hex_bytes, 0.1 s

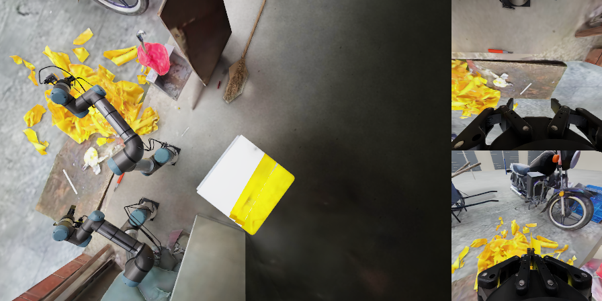R -1002 1375 504, -40 72 57, 82 0 57, 3. L -1033 1497 -359, -43 89 14, -33 -1 -94, 88. Camera 2109, 0 100 4, 100 0 0

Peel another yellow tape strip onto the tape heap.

7FB71292283E7F77C2FF4800800800800800800000
